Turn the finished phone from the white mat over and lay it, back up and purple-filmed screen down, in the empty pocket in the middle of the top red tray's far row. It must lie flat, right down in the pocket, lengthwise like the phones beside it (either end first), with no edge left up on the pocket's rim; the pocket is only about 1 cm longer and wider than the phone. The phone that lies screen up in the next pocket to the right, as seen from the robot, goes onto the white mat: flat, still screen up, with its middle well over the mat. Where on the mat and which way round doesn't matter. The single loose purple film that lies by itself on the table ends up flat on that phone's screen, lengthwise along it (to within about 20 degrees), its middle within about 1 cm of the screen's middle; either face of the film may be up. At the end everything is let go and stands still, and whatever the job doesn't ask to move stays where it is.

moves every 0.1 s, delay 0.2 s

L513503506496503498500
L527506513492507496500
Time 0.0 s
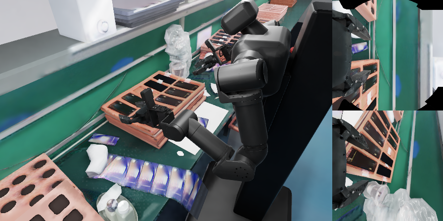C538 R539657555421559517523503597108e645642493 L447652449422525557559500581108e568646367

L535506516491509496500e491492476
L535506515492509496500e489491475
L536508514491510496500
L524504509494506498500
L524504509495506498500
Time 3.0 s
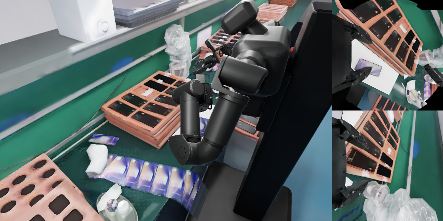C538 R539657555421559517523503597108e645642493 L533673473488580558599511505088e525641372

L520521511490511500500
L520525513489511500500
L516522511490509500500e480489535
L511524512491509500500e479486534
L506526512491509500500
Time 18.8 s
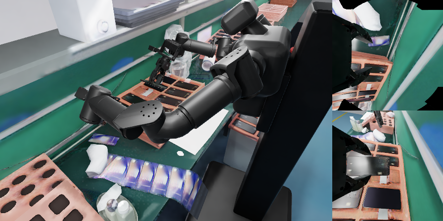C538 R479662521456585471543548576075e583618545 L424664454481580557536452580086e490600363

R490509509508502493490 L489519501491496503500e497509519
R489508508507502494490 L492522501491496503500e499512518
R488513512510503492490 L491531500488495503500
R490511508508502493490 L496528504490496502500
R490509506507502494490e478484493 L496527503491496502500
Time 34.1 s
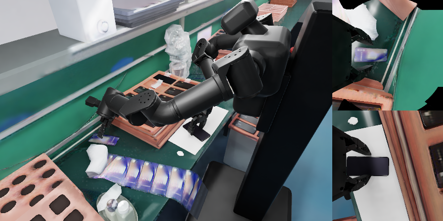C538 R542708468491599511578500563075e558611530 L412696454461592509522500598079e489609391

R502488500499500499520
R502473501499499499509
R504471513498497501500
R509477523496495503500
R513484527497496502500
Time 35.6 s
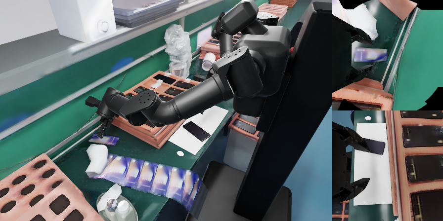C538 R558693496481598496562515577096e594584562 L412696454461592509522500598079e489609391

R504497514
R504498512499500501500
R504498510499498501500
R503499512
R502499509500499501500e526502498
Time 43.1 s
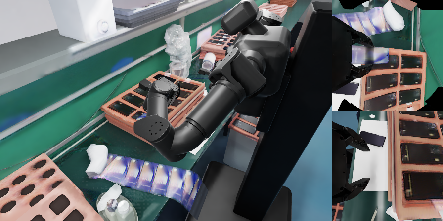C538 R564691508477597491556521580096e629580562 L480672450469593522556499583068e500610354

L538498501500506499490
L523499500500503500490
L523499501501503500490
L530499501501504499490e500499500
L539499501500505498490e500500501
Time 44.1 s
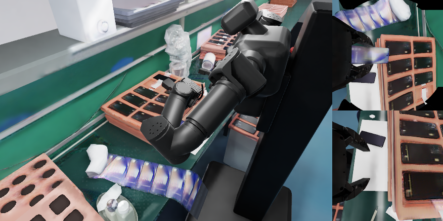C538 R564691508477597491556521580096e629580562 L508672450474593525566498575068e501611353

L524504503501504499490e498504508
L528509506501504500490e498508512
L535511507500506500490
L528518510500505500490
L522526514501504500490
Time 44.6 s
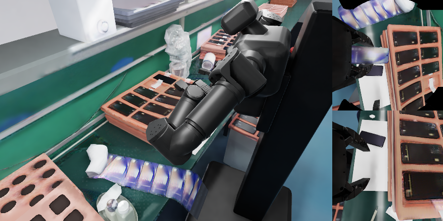C538 R564691508477597491556521580096e629580562 L522674451476593528571497571068e503616356

L518530514500504501490
L515531514499504501490
L511529515500503501490
L507526513500502502490
L506521510e501507514
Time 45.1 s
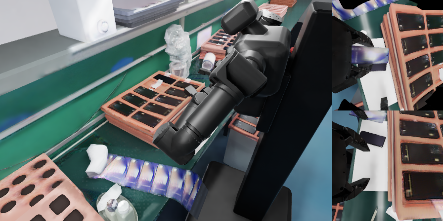C538 R564691508477597491556521580096e629580562 L532687458476592531576498565068e506625364

L504512506e498502510
L500508506500501501490
L500509507
L501509507500501501490
L501508506
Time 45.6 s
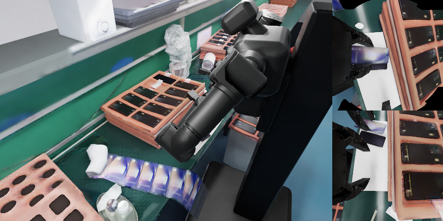C538 R564691508477597491556521580096e629580562 L534696463476592531577499564068e507629369

L501507505
L501506504500501501490
L502506504
L502506505
L501504503
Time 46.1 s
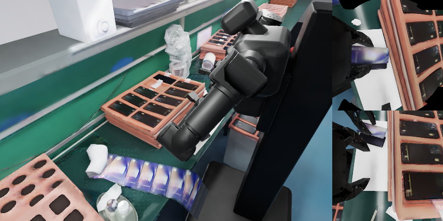C538 R564691508477597491556521580096e629580562 L535699465475592531578500563068e508630372

L500502502
hold
hold
hold
hold
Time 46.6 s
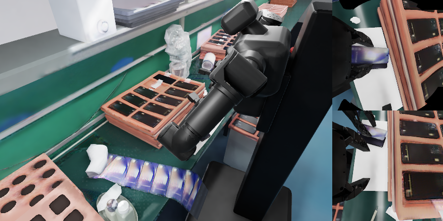C538 R564691508477597491556521580096e629580562 L535700465475592531578500562068e509631373

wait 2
L504501504
L508502506
L510503506
L508505504
L506505503
L505506502500500501490
L505505502
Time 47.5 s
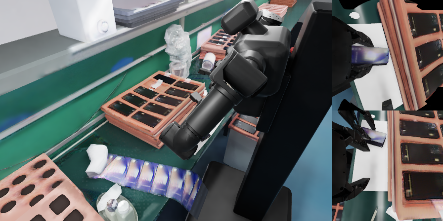C538 R564691508477597491556521580096e629580562 L539702468475592531578500562068e510634376

L505505501
L502504501
L500504500
L500502500
hold
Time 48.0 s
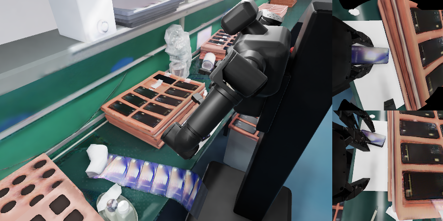C538 R564691508477597491556521580096e629580562 L540704469474591532578501562068e512635377

hold
hold
L500500499500500499520
L500500499500500499520
L499497499500500500524
L499494500500500500515
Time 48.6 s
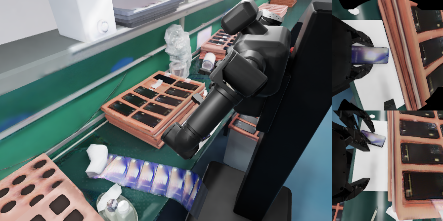C538 R564691508477597491556521580096e629580562 L540704469475591532578500562076e512635377

L499483499498500498520
L498473499495500496515
L493460497494500495510
L491454494493500493500
L486458492493501495500
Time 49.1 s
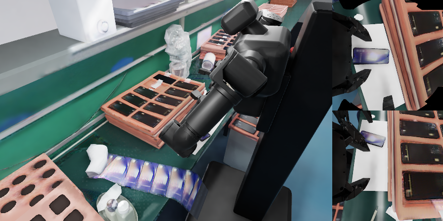C538 R564691508477597491556521580096e629580562 L541697467479595525578500563105e508632379

L483466491494502498500
L490482495
L494493500
hold
hold
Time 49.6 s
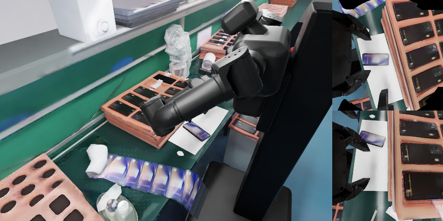C538 R564691508477597491556521580096e629580562 L537682464487598516578500562108e492615387

hold
hold
hold
hold
hold
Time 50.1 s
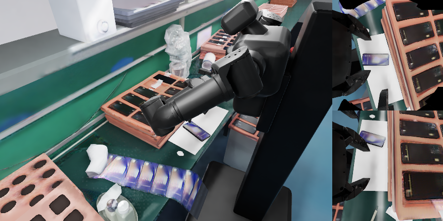C538 R564691508477597491556521580096e629580562 L537682464487598516579500562108e492615387

hold
hold
hold
hold
hold
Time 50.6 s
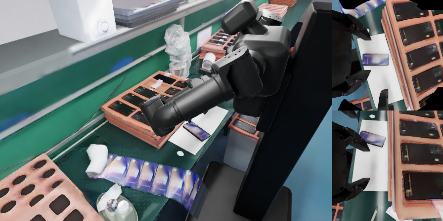C538 R564691508477597491556521580096e629580562 L537682464487598516579500562108e492615387

hold
hold
hold
hold
hold
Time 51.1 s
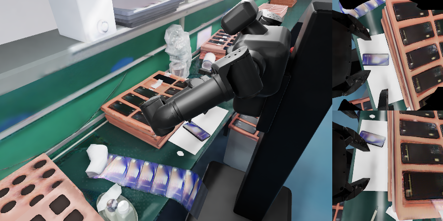C538 R564691508477597491556521580096e629580562 L537682464487598516579500562108e492615387

done
